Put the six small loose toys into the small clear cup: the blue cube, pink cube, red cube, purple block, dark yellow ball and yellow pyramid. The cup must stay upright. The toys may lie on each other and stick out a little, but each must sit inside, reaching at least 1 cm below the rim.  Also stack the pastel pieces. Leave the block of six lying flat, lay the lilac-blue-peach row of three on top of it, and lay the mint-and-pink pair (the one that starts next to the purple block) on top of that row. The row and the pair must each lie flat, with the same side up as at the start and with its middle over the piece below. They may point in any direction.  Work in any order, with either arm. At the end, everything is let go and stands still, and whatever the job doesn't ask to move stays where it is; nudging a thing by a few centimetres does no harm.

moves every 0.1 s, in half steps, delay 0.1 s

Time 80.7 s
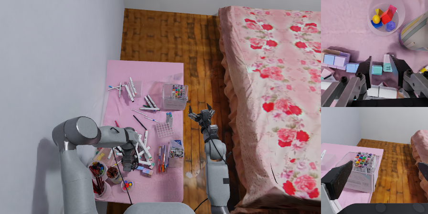C562 R554768396488526596599498513101e565769233 L454824315495596472400497505028e424672313

L483528521497514497500
L492530512499506498500
L496518502
L499506503
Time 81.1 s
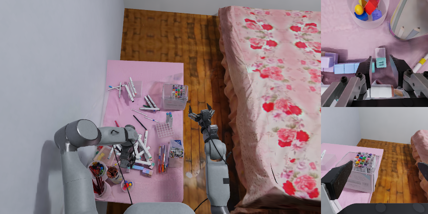C562 R554768396488526596599498513101e565769233 L451829318493595470401498516028e423679313

L502500504
L500500504
L500500504
L502500504
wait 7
L498506501
L498512501
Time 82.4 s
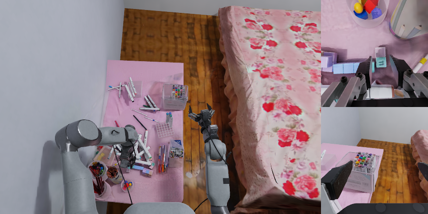C562 R554768396488526596599498513101e565769233 L451830319493595470401498515028e423680313

L499512498
L499512498
L498514501
L498514501
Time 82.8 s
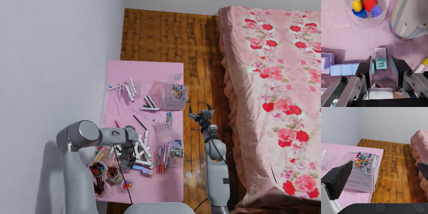C562 R554768396488526596599498513101e565769233 L451832318493595470401498515028e423682313

L500514500
L499514498
L499512498e489516496
L499512498e488514497
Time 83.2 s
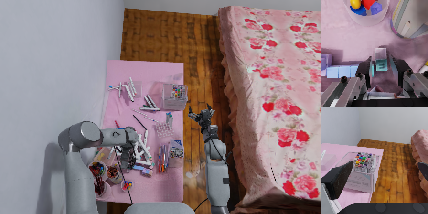C562 R554768396488526596599498513101e565769233 L451835318493595470401498516028e424684313

L498512496
L497508497500500500472
L498502501500498500472
L499500503500498500482
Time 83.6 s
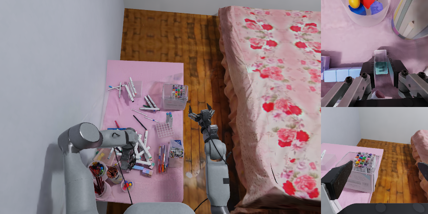C562 R554768396488526596599498513101e565769233 L450836318493595470401498515019e423687313

L498500501500500500482
L497500499500500500482
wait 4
L500480500500500500504
L503462501
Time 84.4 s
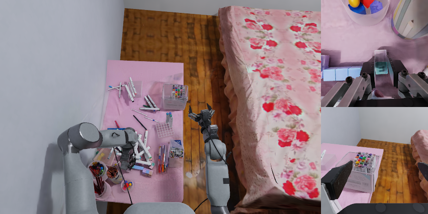C562 R554768396488526596599498513101e565769233 L450836317494595469401498515019e422686313

L506450504500502504500
L512450501500502509500
L518460501500504509500
L520470500500506509500e515486504
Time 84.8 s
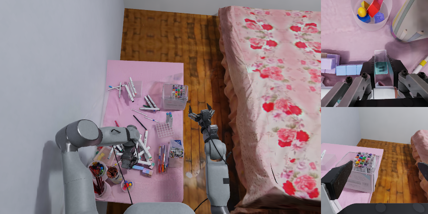C562 R554768396488526596599498513101e565769233 L452827317490595469401495515019e424680313

L528478494501508506500e512498503
L545482489501510502500
L555486482500514496500
L563484483502516490500
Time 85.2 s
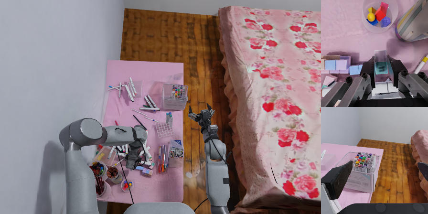C562 R554768396488526596599498513101e565769233 L457824316485594470402491520019e427678314

L560484487502514490500e493510499
L558484492499510492500e488516499
L548494494498504495500
L537502499500502496500
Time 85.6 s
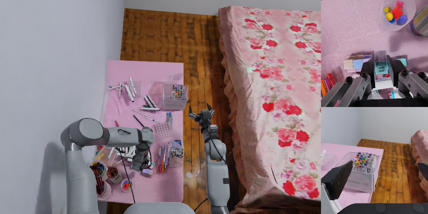C562 R554768396488526596599498513101e565769233 L470821313488595471404497529019e428679314

L525510502
L520516500e498532501
L513512501e493528499
L506506499
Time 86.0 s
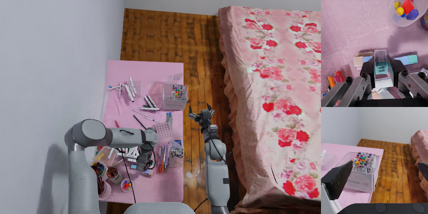C562 R554768396488526596599498513101e565769233 L475822313489595471405498530019e429683314

hold
L497500503
hold
hold
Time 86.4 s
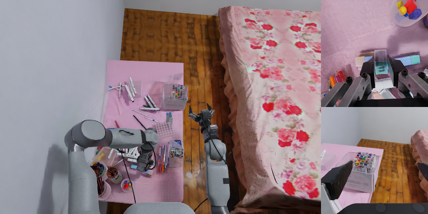C562 R554768396488526596599498513101e565769233 L475823313489595471405498530019e429684314

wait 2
L504502500
L511506500
L514508498
L514508496e497524499
L514506496e492528497
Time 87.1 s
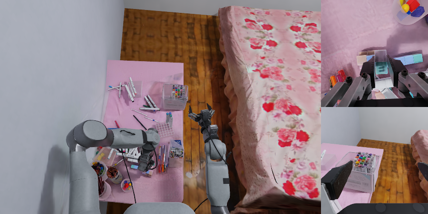C562 R554768396488526596599498513101e565769233 L477824313489595472405498530019e430685315

L515508495
L516508497
L514508498
L512506497
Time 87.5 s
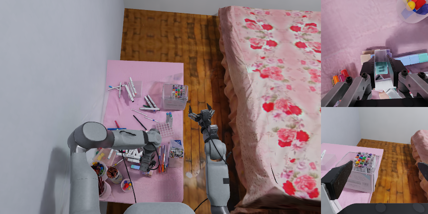C562 R554768396488526596599498513101e565769233 L479825313489595472405498530019e429689314

L505506498e491524495
L501508497e487526495
L504508494
L503506497
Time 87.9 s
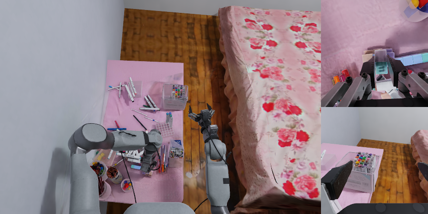C562 R554768396488526596599498513101e565769233 L480826313489595472405498530019e428692314

L502504499
L501504497
L501504497e492518497
L502506499e491520495
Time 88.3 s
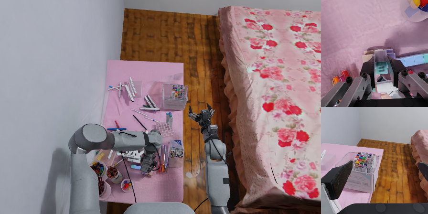C562 R554768396488526596599498513101e565769233 L480827313489595472405498530019e428693314

L503504497
L503502497
L501502497498502501516
L501502497498502501516
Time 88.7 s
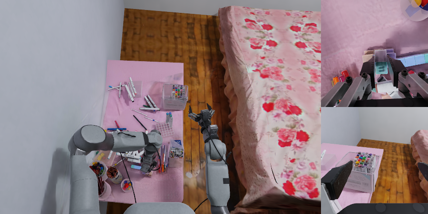C562 R554768396488526596599498513101e565769233 L480828313489595472405498530020e427695313

L501502497500500500512
hold
hold
hold
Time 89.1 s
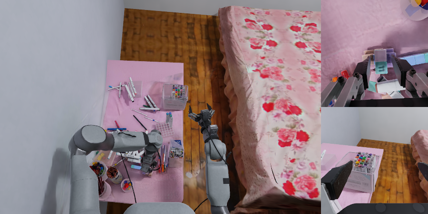C562 R554768396488526596599498513101e565769233 L480828313489595472405498530034e427695313

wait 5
L500482504
L501464508
L497440512500502500500
L493426510
L495430504e470462496
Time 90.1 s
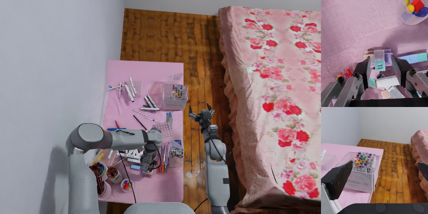C562 R554768396488526596599498513101e565769233 L479820313489595471405498530034e426691313

L504440498e473472494
L510454493
L511462500
L503478503
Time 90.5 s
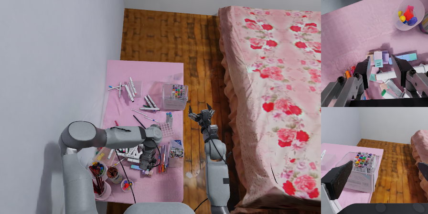C562 R554768396488526596599498513101e565769233 L480810312489595471405498531034e422685313

L502490504
L499496503
L500498504
L500498504
L502498504
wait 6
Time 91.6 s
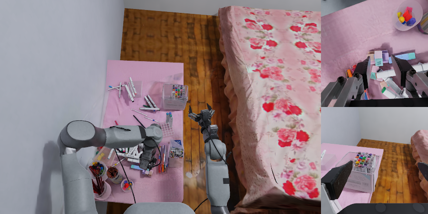C562 R554768396488526596599498513101e565769233 L480808312489595471405498531034e421683312

hold
hold
hold
hold
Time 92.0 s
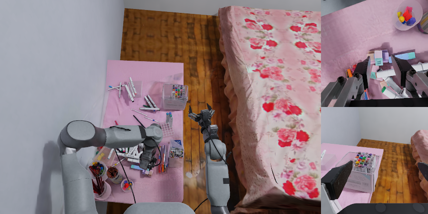C562 R554768396488526596599498513101e565769233 L480808312489595471405498531034e421683313

hold
hold
hold
hold
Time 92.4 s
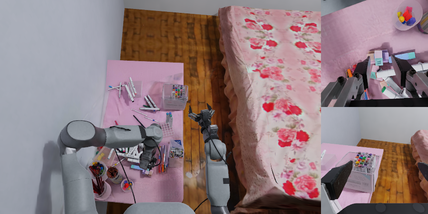C562 R554768396488526596599498513101e565769233 L480808312489595471405498531034e421683313

hold
hold
hold
hold
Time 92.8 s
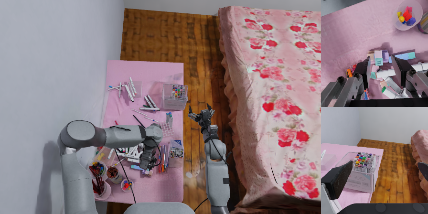C562 R554768396488526596599498513101e565769233 L480808312489595471405498531034e421683313

done
